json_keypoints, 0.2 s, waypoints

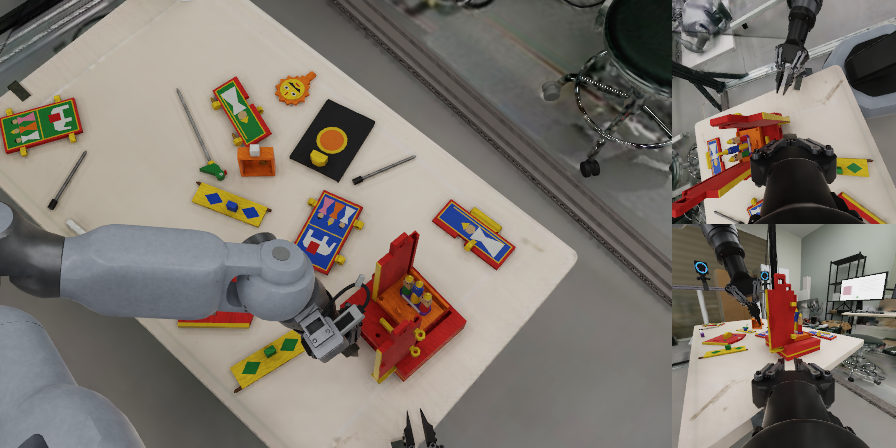R 378 114 43, 55 81 -21, 83 -56 -1, 20. L 365 236 105, 22 -27 -94, -95 15 -27, 0. Camera 106 -6 1335, 28 31 -91, 74 -67 0
{"right": {"points": [312.6, 16.7, 67.9, 361.7, 125.3, 43.2, 394.9, 102.8, 42.9]}, "left": {"points": [338.0, 268.1, 217.7, 355.2, 237.1, 102.7, 374.3, 234.1, 108.1]}}

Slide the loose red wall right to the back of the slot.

{"right": {"points": [312.7, 16.6, 68.7, 362.3, 124.8, 43.9, 394.5, 102.9, 43.7]}, "left": {"points": [301.5, 231.0, 185.3, 334.0, 212.2, 70.9, 352.1, 208.5, 78.4]}}
